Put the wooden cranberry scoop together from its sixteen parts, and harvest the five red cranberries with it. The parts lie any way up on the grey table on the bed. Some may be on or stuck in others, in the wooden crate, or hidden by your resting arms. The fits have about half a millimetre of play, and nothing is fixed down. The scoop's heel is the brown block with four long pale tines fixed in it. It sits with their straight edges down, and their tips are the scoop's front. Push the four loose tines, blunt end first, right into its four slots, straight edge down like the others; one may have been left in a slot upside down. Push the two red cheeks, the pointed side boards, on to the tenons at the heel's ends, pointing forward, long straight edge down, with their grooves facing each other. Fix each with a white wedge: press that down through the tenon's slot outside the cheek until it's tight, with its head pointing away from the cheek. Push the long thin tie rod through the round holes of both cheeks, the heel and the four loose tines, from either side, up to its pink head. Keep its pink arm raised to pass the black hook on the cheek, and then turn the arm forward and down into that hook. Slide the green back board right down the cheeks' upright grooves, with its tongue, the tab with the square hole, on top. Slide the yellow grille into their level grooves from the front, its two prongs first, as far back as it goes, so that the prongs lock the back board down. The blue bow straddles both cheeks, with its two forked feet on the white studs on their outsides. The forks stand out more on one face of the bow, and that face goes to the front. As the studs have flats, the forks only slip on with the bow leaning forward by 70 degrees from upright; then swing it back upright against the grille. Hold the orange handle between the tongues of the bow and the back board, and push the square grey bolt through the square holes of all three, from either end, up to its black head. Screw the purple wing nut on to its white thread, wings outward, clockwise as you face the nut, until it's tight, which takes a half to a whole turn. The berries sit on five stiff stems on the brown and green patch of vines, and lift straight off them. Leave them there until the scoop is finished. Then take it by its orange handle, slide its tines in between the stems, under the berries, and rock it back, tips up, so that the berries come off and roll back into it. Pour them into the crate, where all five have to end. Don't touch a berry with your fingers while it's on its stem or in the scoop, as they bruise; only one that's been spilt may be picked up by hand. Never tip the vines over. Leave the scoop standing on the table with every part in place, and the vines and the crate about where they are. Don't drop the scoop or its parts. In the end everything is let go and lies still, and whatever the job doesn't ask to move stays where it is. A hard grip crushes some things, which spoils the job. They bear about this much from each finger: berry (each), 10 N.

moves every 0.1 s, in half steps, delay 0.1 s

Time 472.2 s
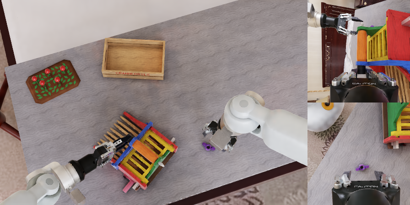C570 R553825332489599496420493560064e634722286 L487811332579523557485597482023e388733237

R498510501503476486500
R494510501502482490500
R500514502502484490500
R500512500502486492500
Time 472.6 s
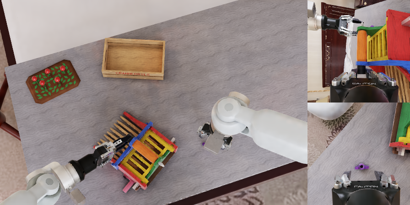C570 R552827332498600498411499546064e630721291 L487811332579523557485597482023e388733237

R500506498501494496500
hold
hold
hold
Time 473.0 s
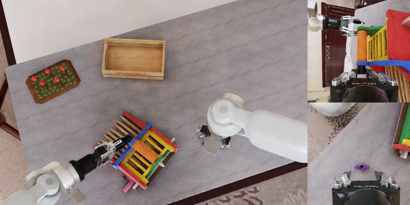C570 R552827332500600498410500544064e628722292 L487811332579523557485597482023e388733237

R500526498
R499550498
R501556494
R500546498
R500534500
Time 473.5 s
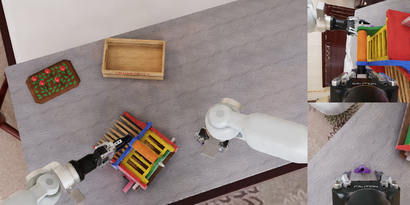C570 R552837332500600498410500544064e627724294 L487811332579523557485597482023e388733237

R502524500
R502512500500500500460
R500504500500500500460
R500500502500500500460
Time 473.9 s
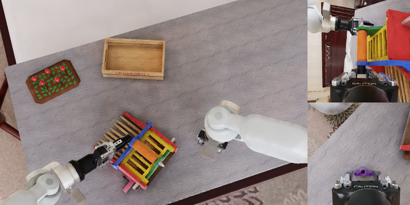C570 R552840331500600498410501544045e626725295 L487811332579523557485597482023e388733237

R500500502500500500460
R500500502500502500460
R500500500500500500460
R500486500
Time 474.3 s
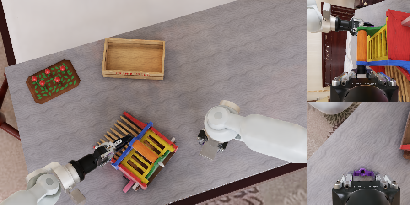C570 R552840332500600498410501544045e626725294 L487811332579523557485597482023e388733237

R500474500
R498446501
R498426501
R494450507
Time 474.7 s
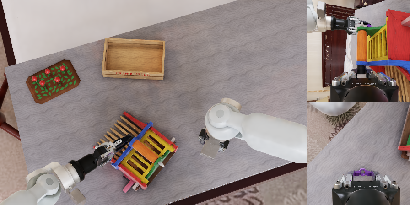C570 R553831331501600497410502544045e627723293 L487811332579523557485597482023e388733237

R497482505
hold
hold
R494482492511492505490
R485466484524484510490
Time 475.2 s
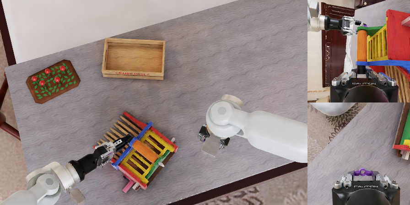C570 R552828332499600502409498541045e630722290 L487811332579523557485597482023e388733237

R479466476529480515490
R479476474529480515490
R481482475527482517490
R480482472526482519490
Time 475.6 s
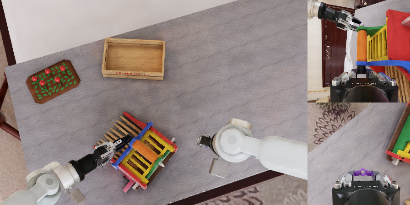C570 R547822329486596523405480526045e640723279 L487811332579523557485597482023e388733237

R481482475528484519490
R480486472526486521490
R482488471526488521490
R484488473528490521490
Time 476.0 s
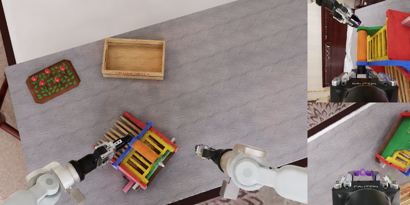C570 R543818326469586541408463509045e649728265 L487811332579523557485597482023e388733237

R482490471528490521490
R484492471526492521490
R484494471526492521490
R484494473528494519490
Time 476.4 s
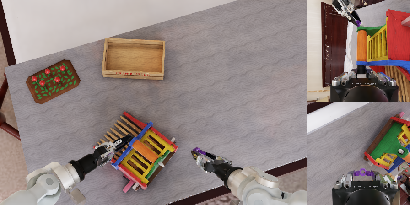C570 R539814322453568556415448491045e654731251 L487811332579523557485597482023e388733237

R484496471529496517490
R482496471527494517490
R484500471528494513490
R485500476532496512490
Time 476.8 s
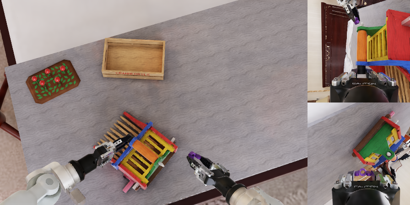C570 R535810318443546568422443474045e655733250 L487811332579523557485597482023e388733237

R480502471531494508490
R482504473529490501490e494544517
R490506483517498504490
R491502485526498502490e509580445
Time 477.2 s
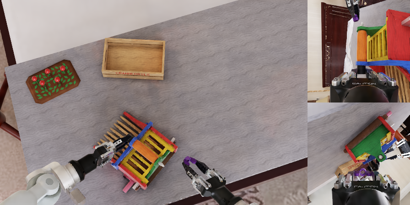C570 R531808314438530573426446460045e653738256 L487811332579523557485597482023e388733237

R487498478536498503490e509604422
R485498476546496499490e505608419
R492498475553496492490e502606416
R498504475555496487490e501588422
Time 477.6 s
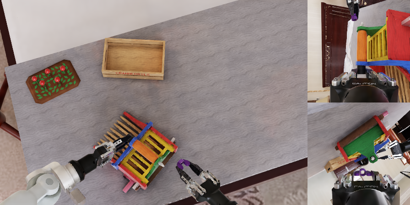C570 R525805311433513573430456444045e653749250 L487811332579523557485597482023e388733237

R499512477546494482490e499562438
R496516485529492482490
R486500490529488482490
R482502491528486478490
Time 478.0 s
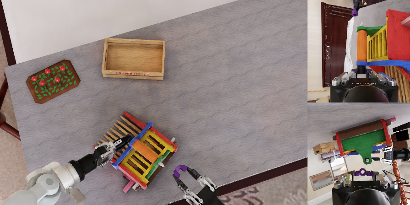C570 R523805306429501570431484430045e653758242 L487811332579523557485597482023e388733237

R479502493526486478490
R483506504515492487490e498514489
R487512509505496495490e496522485
R492512508
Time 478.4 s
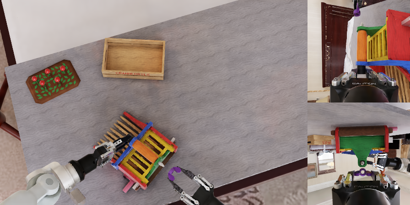C570 R519807305424501565435500424045e652760241 L487811332579523557485597482023e388733237

R492510508502500499490
R492510508
R490508508502498499490
R490508508
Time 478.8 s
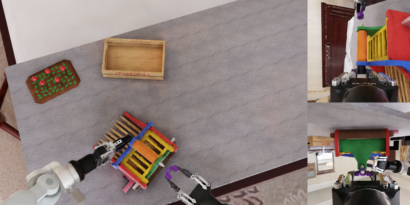C570 R517810307423501564436501423045e651764240 L487811332579523557485597482023e388733237

R494506507502500499490
R497502503e497510487
Re499506487
hold
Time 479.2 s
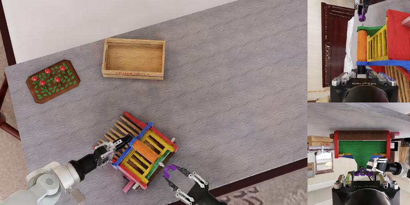C570 R516810307423501564436502423045e650766239 L487811332579523557485597482023e388733237

hold
hold
R497500503
R492498506
R491498510
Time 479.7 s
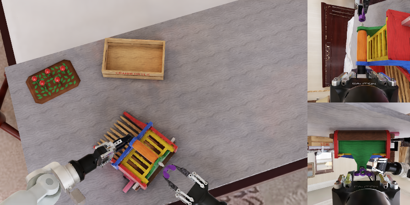C570 R515810308423501564436503423045e650767239 L487811332579523557485597482023e388733237

R491498510
R492498508497502503490
R495500505494502507490e495516486
R495498503492500506490
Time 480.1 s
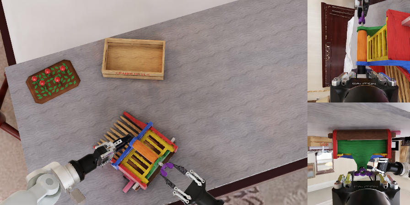C570 R513810309424501564436500424045e649769238 L487811332579523557485597482023e388733237

R497496503492500506490
R499496506492500506490
R499496506492500506490
R499498506492500506490
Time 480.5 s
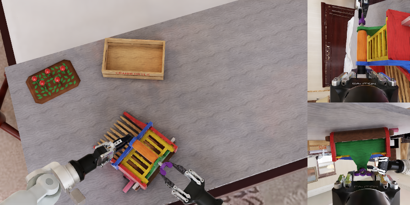C570 R513810310424502564436492424045e648771237 L487811332579523557485597482023e388733237

R497500505494500509490e496514483
R495500505494500509490e493518478
R497500503492502508490
R496500501492500506490
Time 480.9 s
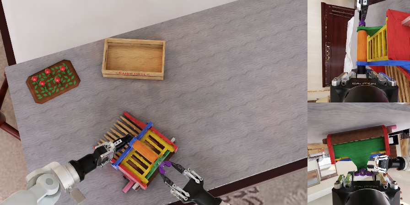C570 R512810311424501564436484425045e648773235 L487811332579523557485597482023e388733237

R496498501492500506490
R496496501492500506490e496510483
R495494503492500506490e495512478
R499494504492500508490
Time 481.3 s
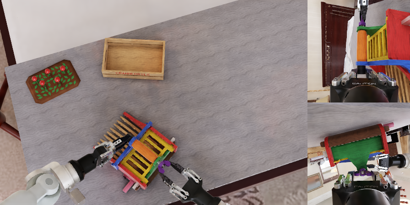C570 R512810311423502564437477426045e647774234 L486811333579523557485597482023e388733237

R501494502492500508490
R501498502494500507490
R501498502494500507490e497510481
R501500502492500506490e494512474
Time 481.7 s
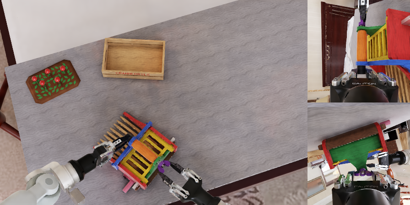C570 R512810311423501564439470427045e647775232 L486811333579523557485597482023e388733237

R500500502492502506490
R500500502492502506490
R500498500492500508490
R502496500495500505490
